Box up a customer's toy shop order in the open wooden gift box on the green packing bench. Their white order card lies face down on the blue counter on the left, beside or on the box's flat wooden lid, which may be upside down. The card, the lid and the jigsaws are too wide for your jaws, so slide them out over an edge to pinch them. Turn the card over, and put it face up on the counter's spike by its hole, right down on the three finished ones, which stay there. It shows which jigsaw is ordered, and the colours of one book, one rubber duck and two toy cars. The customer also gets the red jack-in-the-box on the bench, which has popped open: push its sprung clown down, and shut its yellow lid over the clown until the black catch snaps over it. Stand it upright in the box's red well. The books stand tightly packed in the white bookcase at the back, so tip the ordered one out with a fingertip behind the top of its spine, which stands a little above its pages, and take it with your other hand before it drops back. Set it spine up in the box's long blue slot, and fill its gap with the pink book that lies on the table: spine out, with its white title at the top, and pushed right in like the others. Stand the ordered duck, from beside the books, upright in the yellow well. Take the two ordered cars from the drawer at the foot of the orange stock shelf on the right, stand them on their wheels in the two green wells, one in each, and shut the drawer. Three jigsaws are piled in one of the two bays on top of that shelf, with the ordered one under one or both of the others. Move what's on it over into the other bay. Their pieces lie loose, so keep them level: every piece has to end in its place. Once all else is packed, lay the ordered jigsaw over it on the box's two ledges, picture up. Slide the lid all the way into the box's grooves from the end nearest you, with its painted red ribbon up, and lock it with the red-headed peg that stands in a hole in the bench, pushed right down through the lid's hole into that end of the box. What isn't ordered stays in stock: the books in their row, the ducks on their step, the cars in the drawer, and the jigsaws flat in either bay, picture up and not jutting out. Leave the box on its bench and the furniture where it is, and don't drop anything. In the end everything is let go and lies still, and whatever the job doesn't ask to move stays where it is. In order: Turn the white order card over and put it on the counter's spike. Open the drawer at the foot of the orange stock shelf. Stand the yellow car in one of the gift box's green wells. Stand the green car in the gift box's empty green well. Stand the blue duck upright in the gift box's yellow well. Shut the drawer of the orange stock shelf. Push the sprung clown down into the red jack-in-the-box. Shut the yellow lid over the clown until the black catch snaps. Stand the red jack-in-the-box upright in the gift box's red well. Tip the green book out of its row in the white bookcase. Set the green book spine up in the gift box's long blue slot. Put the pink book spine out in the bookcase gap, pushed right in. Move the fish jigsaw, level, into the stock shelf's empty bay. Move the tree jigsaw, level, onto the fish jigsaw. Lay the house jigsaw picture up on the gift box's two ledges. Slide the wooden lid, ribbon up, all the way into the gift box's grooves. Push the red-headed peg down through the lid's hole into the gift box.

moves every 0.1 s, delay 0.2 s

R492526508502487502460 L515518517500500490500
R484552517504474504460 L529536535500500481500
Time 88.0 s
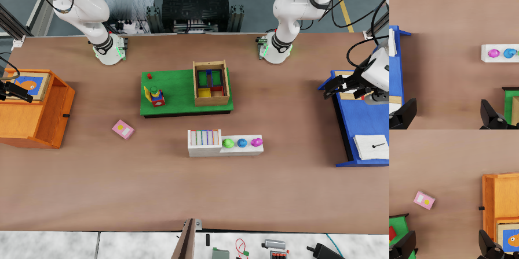C571 R351646329502600505400501509089e361597441 L614642327503600502400503498089e623596442

R476575524505463505460 L541551551500500472500
R473586532506459506471 L544556564499500469500
R472586539506457506487 L545557571498501468500
R472582542505456507495 L547556573497501468500
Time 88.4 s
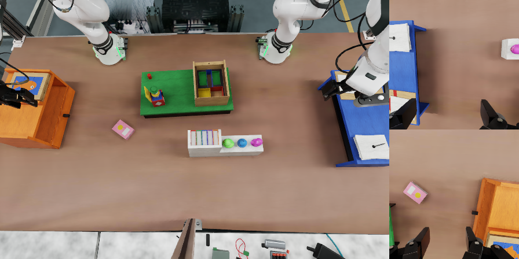C571 R346665331496599511402498478047e361597442 L625655334525597505403526499089e622594449

R472579543504456506500 L549556573497501468500
R473577543504456506500 L549556571497502467500
R473577542505456506500 L549556569497502467500
R473577541505455506500 L549555566497503467500
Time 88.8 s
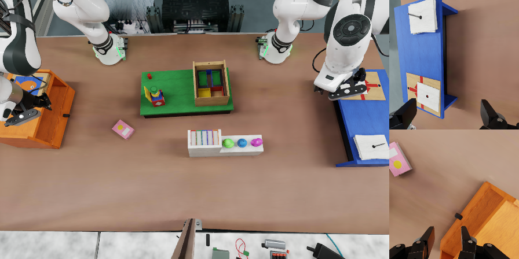C571 R339689338486598513419496442042e361596445 L637670351552585506415552499089e622593463

R473578539505455506500 L550554564497503468500
R473577538505455505500 L550553562497503468500
R474577537505456505500 L551554558497502470500
R474578534506456505500 L551555553497502472500
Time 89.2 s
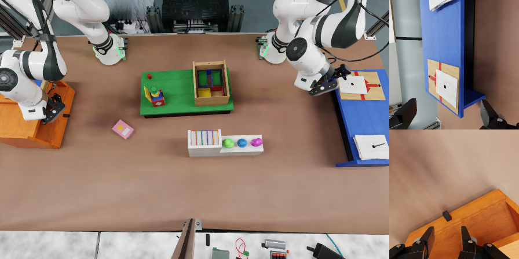C571 R330718349473596510459497409042e360596446 L652691372581559505441581500089e620593470

R483555524504469503500 L551562538498502479500
R491532514503482501500 L550570523499502486500
R496510503501492500500 L534554509500501493500
R497498497499495501500 L519535502
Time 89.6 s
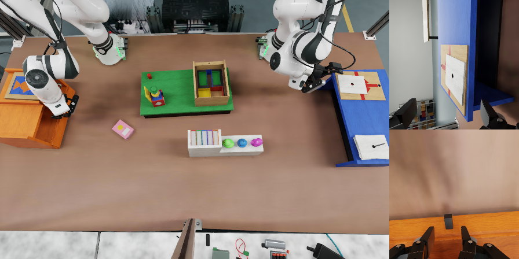C571 R324738358467594504492502400042e358596444 L668708387593536502464593499089e619593464

R497495497499497501500 L508516496
R496495498 L503501491
R497495499 L503495491
R497495499 L503494492
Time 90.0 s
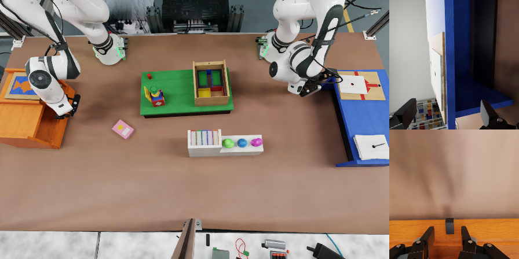C571 R324738357467594503495502400042e358597442 L672718390594534504466594501089e620594451

R497496500 L504495496
R498496500 L503496498
R499497501 L502497500
L501498501
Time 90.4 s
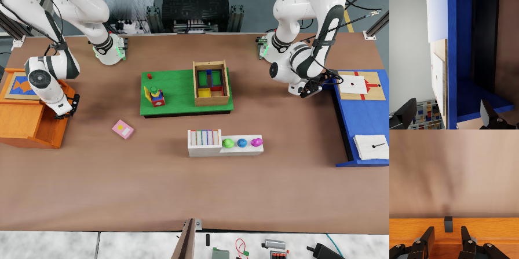C571 R324738357466594503496501400042e358597443 L672717387594534502466594500089e620594451

hold
R501501502
R501501503 L500501502
R501501503 L500501502
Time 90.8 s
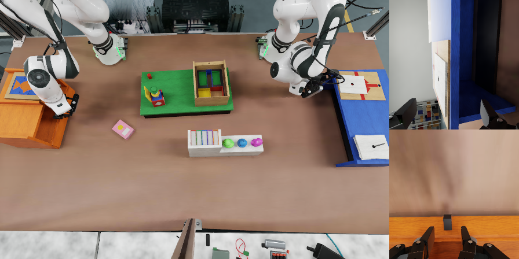C571 R323737357466594502496501400042e358596443 L673716387594534502466594499089e620594451

R501501503 L500501502
R501501503 L500501502
R501501502 L500501502
hold
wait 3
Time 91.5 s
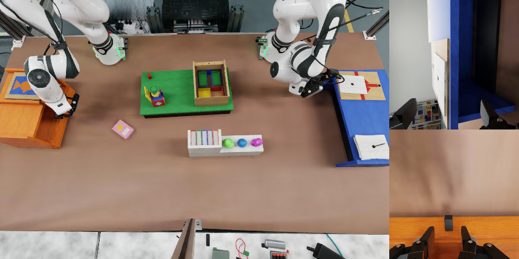C571 R323737357466594502496501400042e358596443 L673716388594534502466594499089e620594452

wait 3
R497509501 L514506499500500496500
R493517501 L527512498500500493500
R490525501 L538519499500499490500
R491526499 L533521500501498491500
R490531497 L528526499502497491500
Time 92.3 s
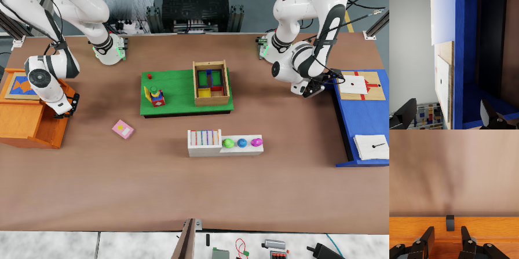C571 R323738358466594503497502400042e358597443 L677716387595530499470595499089e621594450

R491533495 L522526496502498492500
R491533494 L519524492501498492500
R491530494 L517522491501498493500
R492526493 L515519492501498494500
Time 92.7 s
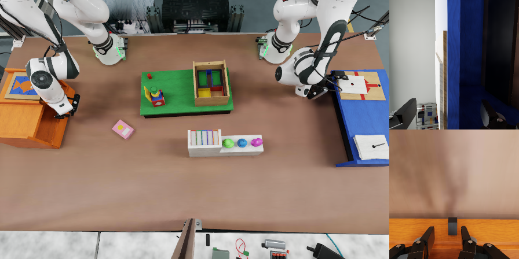C571 R320743360466594503498502400042e357598439 L686721388597523500477597499089e624597440

R493520491 L511515493500498495500
R495515490 L507514494500498496500
R495511489 L505513494500498497500
R496510489 L503514494500498497500
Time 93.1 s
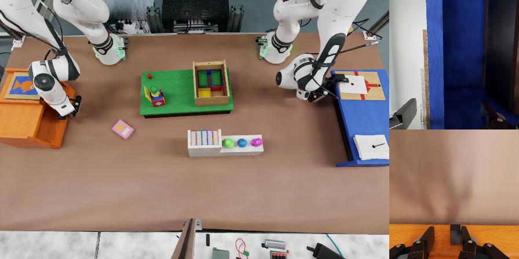C571 R319749361466594503498502400042e355599435 L690725388598520501480598500089e627600431

R496510489 L503514494500498497500
R496510489 L503516495
R496509491 L503514495
R497508493 L503512495
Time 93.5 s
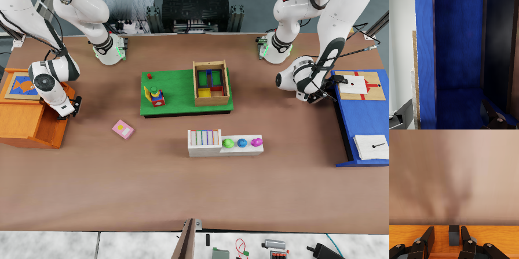C571 R319749360466594502497501400042e355600434 L690727387598519501481598499089e627602428

R498505496 L503509495
R499501498 L502509496
L502509496
R501497501 L502509496
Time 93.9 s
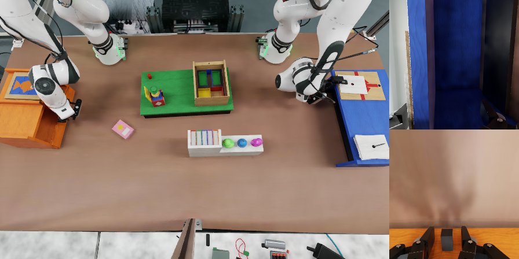C571 R318752358466594503496501400042e355601431 L691728387598518501482598499089e628603426

R501497502 L501509496
R501497502 L500509498
R501497502 L499509499
R501497502 L497509500
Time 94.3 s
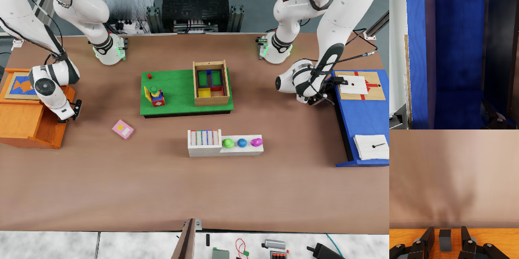C571 R318752357466594503496501400042e355602430 L691728386599516502484599499090e628604424

R501497502 L497509500
R501497502 L496509500501501503500
R501497502 L496509500501501503500
R501497503 L496509500501501503500
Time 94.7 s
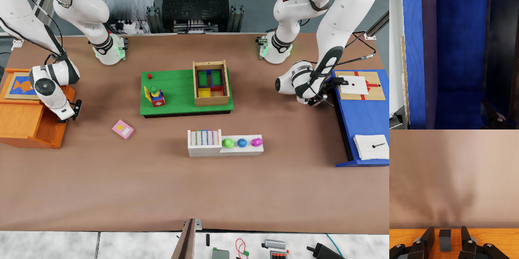C571 R318752357466594503496501400042e355602430 L692728386599514503486599499090e629605422

R501497503 L496509500501501503500
R501498504 L496509500501501503500
R501499504 L496509500501501503500
R501500503 L496509500501501503500
R500500502 L496509500501501503500
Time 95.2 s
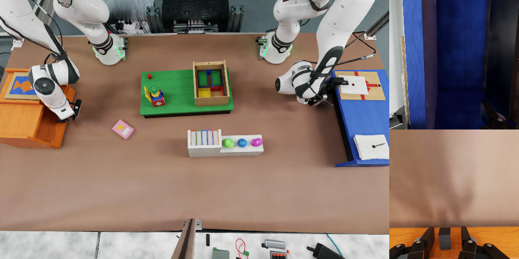C571 R318751357466594502496501400042e355601431 L692728386599514503486599499090e629605422

L496509500501501503500
L496509500501501503500
L496509500501501503500
R500500500500500500460 L489510501501501503500
R500500500500500500460 L482510501501501503500
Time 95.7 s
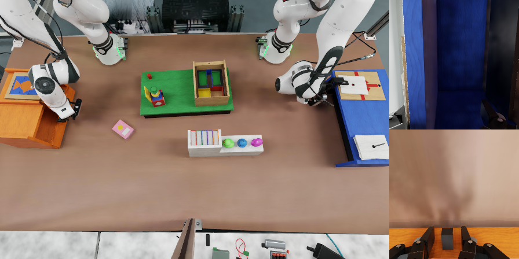C571 R318751358466594502496501400042e355601432 L692728386599514503486599499090e629605422

R500500500500500500461 L475510502501501503500
R500500500500500500477 L468510502501501503500
R500500500500500500483 L463510504501500503500
R500500500500500500483 L461511505500500504500
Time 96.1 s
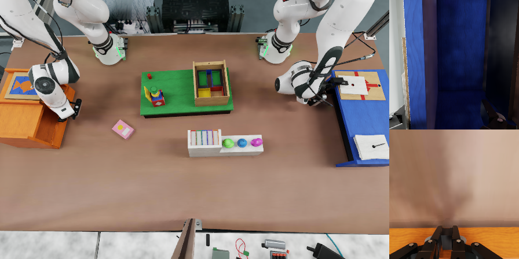C571 R318751358466594502496501400017e355601432 L690728386599514502486599499090e628605422

R500500500500500500483 L462511507500499504500
L463511508501499504500
L470511509501499503500
L477511509501499503500
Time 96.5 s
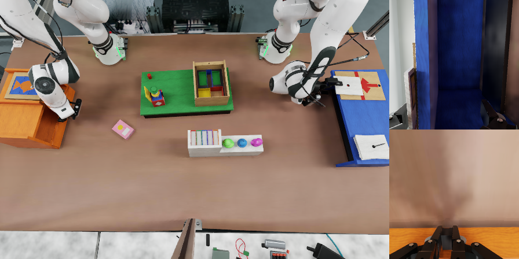C571 R318751358466594502496501400017e355601432 L683728385599514501486599499090e625605422

L483511509501498503500
L486511510501498504500
L486501508501498502500
L486493507501498501500
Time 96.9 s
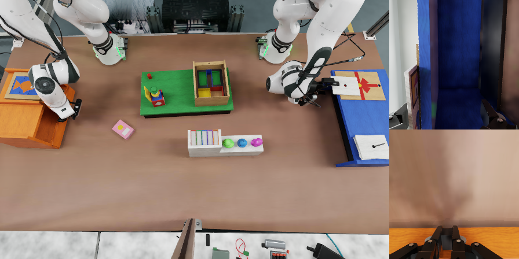C571 R318751358466594502496501400017e355601432 L680728385599514500486599499089e624605422

L486487506
L486482505501498499500
L489482505
L490478506501498496500
L491477507502498494500
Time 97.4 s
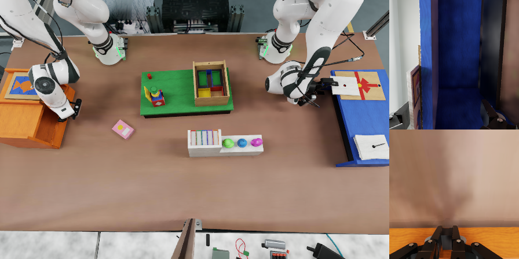C571 R318751358466594502496501400017e355601432 L679727384599514500486599498089e623605422

L491476508502498493500
L491478508502498492500
L490480508502498492500
L490483508502497492500
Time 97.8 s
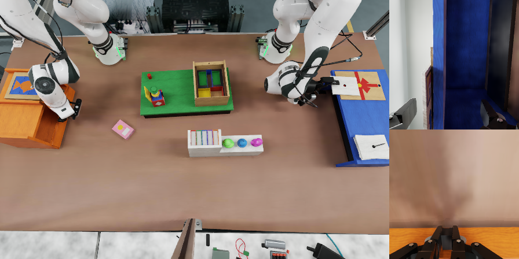C571 R318751358466594502496501400017e355601432 L678723384600508500492600498089e622605421

L491487508502497494500
L492491508501497496500
L493493509501497498500
L493493510500497499500
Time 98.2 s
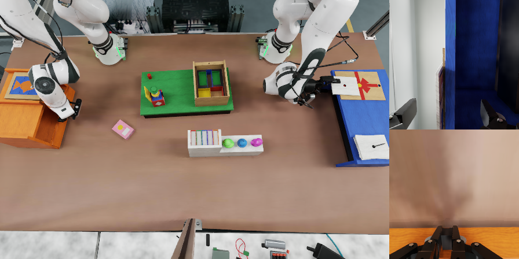C571 R318751358466594502496501400017e355601432 L677720384600501500499600499089e621606420

L493493510
L493492510
L494493507
L496494504
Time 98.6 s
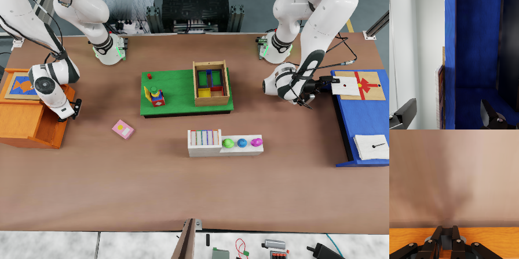C571 R318751358466594502496501400017e355601432 L677720385600500501500600499089e621607419

L498495502
L500496501
L501496501
L501497501
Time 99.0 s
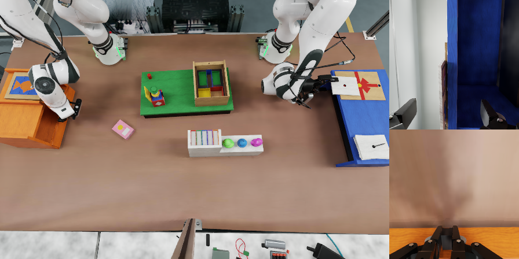C571 R318751358466594502496501400017e355601432 L675719386600500502500600500089e620607420

L501498501
L501500502
L501501502
L501501502
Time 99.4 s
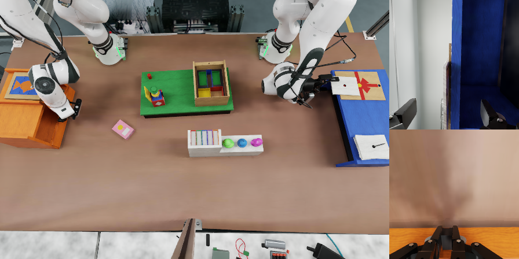C571 R318751358466594502496501400017e355601432 L675718386600500503500600498089e620606420

L501501502
hold
hold
hold
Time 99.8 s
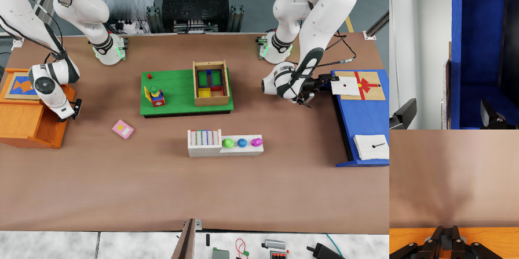C571 R318751358466594502496501400017e355601432 L676718386600499502501600499089e620606421

hold
hold
hold
R515500500 L500501499501500500460
R530500499 L500501499501500500460
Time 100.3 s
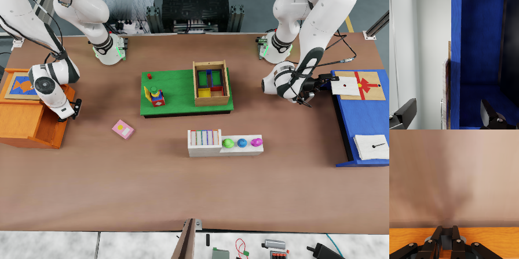C571 R318751358466594502496501400017e355601432 L676718386600500502500600499089e620606421

R539500499 L501501499501500500460
R551500498 L501501499500500500460
R556500498 L501501499500500500460
R553500498 L501501499500500500460
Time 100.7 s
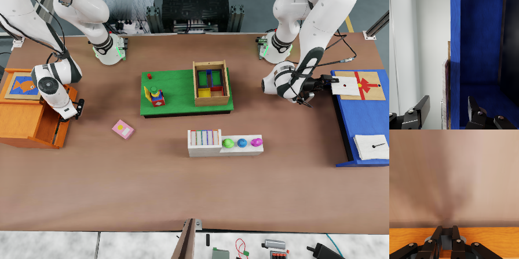C571 R323751358466594502496501400017e356601432 L676718386600500502500600500053e620606421

R554500498 L501500499500500500467
R553500498 L501500499500500500482
R551500498 L500501499500500500493
R540500499 L500504500500500501495
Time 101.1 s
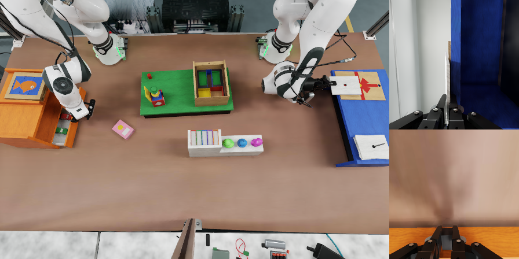C571 R336751357465594501497500400017e360600432 L676717386600500502500600500006e620606421

R535500499 L500504500500500500495
R531500499 L500504500500500500495
R529500499 L500504500
R529500499 L500504500
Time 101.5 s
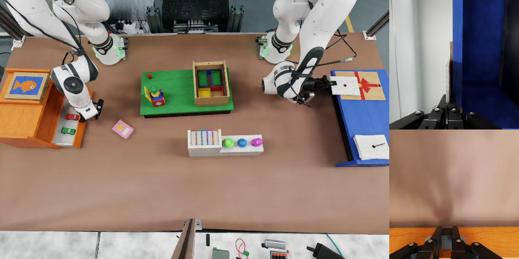C571 R346751357465594501498500400017e362600432 L676717386600499502501600500005e620605421

R527500499 L500504500
R525500500 L500504500
R523500500 L500504500
R522500500502502499490 L500504500
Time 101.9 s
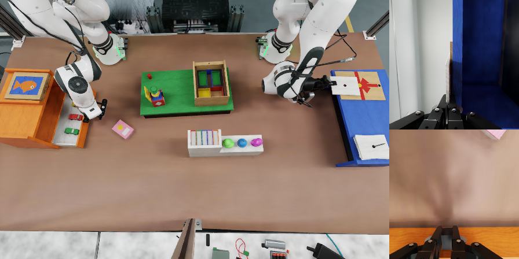C571 R351751356466594500498499400017e363600432 L676717386600499502501600500005e620605421

R522500500502502500490 L500504500
R520500500502502500490 L500503500
R518500500502502500490 L500503500
R515500500503502500490 L500504500
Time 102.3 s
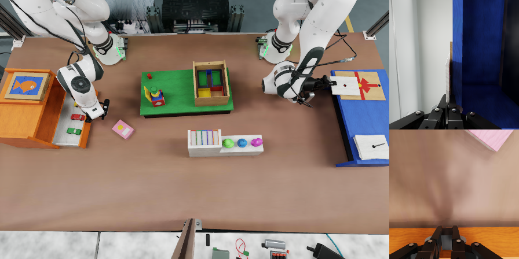C571 R354751356466594500498499400017e364600432 L676717386600499502501600500005e620605421

R513500500503502499490 L500504500
R512500500503502499490 L500503500
R512500500503502499490 L500503500
R512500500503502499490 L500503500
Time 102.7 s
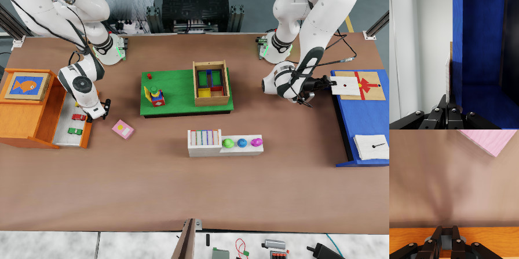C571 R355751356466594499498499400017e364600432 L676717386600499502501600500005e620605422

R512500500503502499490 L500504500
R512500500503502499490 L500504500
R512500500503502499490 L500503500
R512500500503502499490 L500503500
R512500500503502499533 L500475499
R512500500503502499533 L500446499
R512500500503502500533 L502431489513500501495
R512500498502502499521 L503420480525500501495
R510500497501501499509 L503431474535500501495
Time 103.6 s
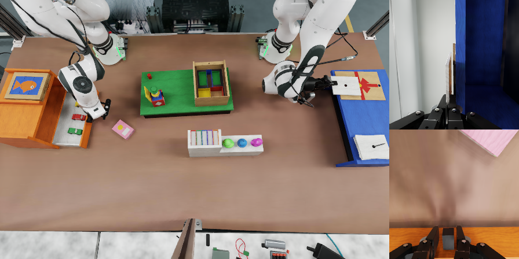C571 R355751357465594501497500400041e365600432 L676712384600499502500600504005e620603427

R505501497 L504446471540501500495
R508482498 L505461467543501499495
R514462499 L505471462545501499495
R500446499500500495500 L506476458546500498495
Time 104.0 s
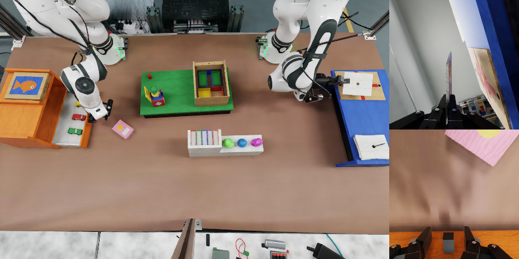C571 R358750356466594502496501400050e366600434 L676696376600501501498590543005e620597439

R483436500498499490500 L506477456546499498495
R451444503497499484500 L506478455546499498495
R426457507497500480500 L506479454547499498495
R410470511497501478500 L506480453547499498495
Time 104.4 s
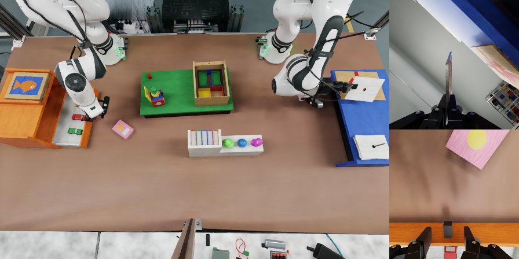C571 R360737354473596504496503400050e365597441 L677692366600501500499564577005e621597439

R407478511497501478500 L506481453547499498495
R436488508497501485500 L506482451546499497495
R465495505498501493500 L506484451546499497495
R490499500 L505486449547499497495
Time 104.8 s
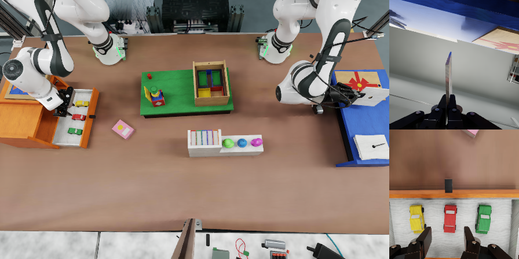C571 R336726356497600502497502400050e359594452 L679688353600502500500519598005e622599433

R501500498 L505488449547499497495
L505490447547499497495
R497500499 L506491447546499497495
R496500500 L506492446546498497495
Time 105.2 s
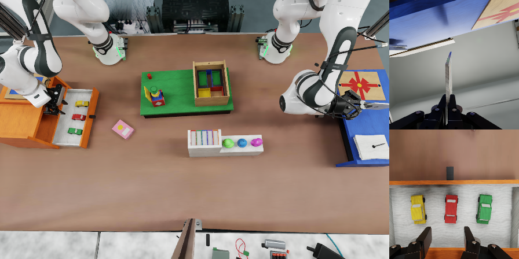C571 R331726357501600501497501400050e358594453 L681686338600501498502463593005e623603425

R496500500 L506492446546498498495
R496500500 L505492445547498498495
R496500500 L505492445547499498495
R496500500 L505493445546499497495
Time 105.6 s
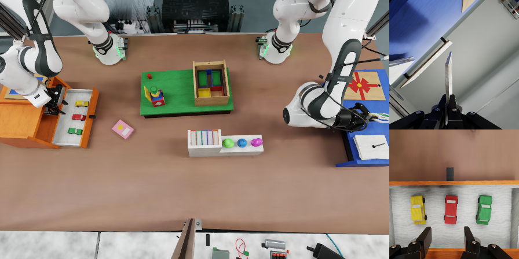C571 R331726357501600501497501400050e358594453 L682686325600502498503427569005e624608417

R496500499 L504493445546499497495
R497500499 L503502450541498497495
R498500499 L502510455536498498495
L500519468523498497495
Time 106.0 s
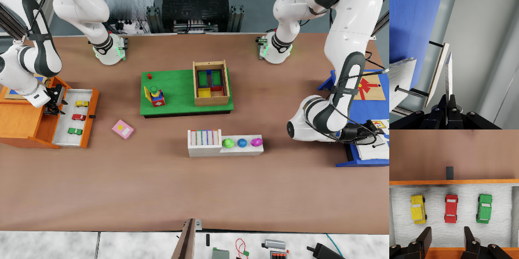C571 R330726357501600501496501400050e358594453 L684687310600502498503403526005e625616408

L498524480513499497495
L496515488505499497495
L495502492502499496495
L495489493501499496495
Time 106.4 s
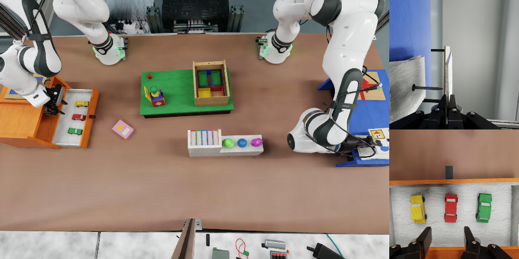C571 R330725357501600501496501400050e358594453 L686696302600503499503400502005e626624401

L494488495
L494488496
L495488496
L496489497
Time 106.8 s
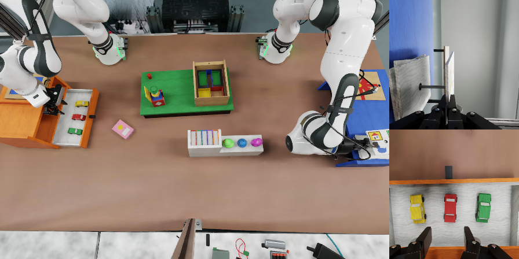C571 R330725357501600501496501400050e358594453 L685698301600502499502400501005e625626399

L497491499
L499496501
L500499501
hold
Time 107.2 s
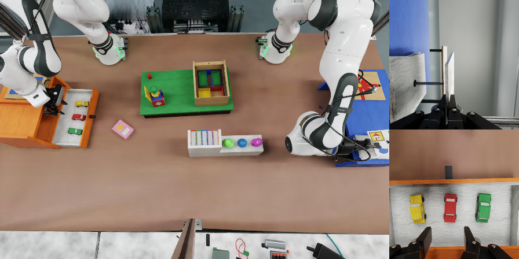C571 R330725357501600501496501400050e358594453 L684695300600500499500400500005e625627399

hold
hold
L500502500
L500505500
